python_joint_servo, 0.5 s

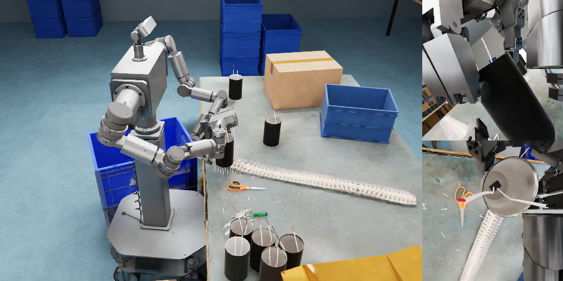R joints 153 -92 9 43 -35 42 -115, 387 -10 227, 25 -15 -96, -64 -77 -5, 65, tips -104 -30 155, -148 -114 143, -125 -135 148, -52 -80 42, -34 -101 42. L joints -109 -95 -83 64 -52 -100 27, 381 25 172, 84 -54 4, -54 -84 11, 136, tips -106 20 158, -182 166 133, -158 187 135, -47 83 40, -29 104 40. Camera 503 -1621 1325, -9 82 -56, 99 11 0
right.servo_j([2.664, -1.612, 0.151, 0.759, -0.605, 0.731, -2.005])
right.gripper.move(0.065)
right.move_thumb(-0.104, -0.030, 0.155)
right.move_index(-0.148, -0.114, 0.143)
right.move_middle(-0.125, -0.135, 0.148)
right.move_ring(-0.052, -0.080, 0.042)
right.move_little(-0.034, -0.101, 0.042)
left.servo_j([-1.905, -1.663, -1.445, 1.116, -0.916, -1.744, 0.465])
left.gripper.move(0.136)
left.move_thumb(-0.106, 0.020, 0.158)
left.move_index(-0.182, 0.166, 0.133)
left.move_middle(-0.158, 0.187, 0.135)
left.move_ring(-0.047, 0.083, 0.040)
left.move_little(-0.029, 0.104, 0.040)

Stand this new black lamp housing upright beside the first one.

right.servo_j([2.664, -1.612, 0.151, 0.759, -0.605, 0.731, -2.003])
right.gripper.move(0.055)
right.move_thumb(-0.103, -0.029, 0.156)
right.move_middle(-0.125, -0.135, 0.149)
right.move_little(-0.035, -0.101, 0.042)
left.servo_j([-1.991, -1.713, -1.458, 0.959, -0.874, -1.695, 0.511])
left.gripper.move(0.081)
left.move_thumb(-0.106, 0.031, 0.155)
left.move_index(-0.155, 0.139, 0.145)
left.move_middle(-0.125, 0.152, 0.148)
left.move_little(-0.029, 0.104, 0.039)
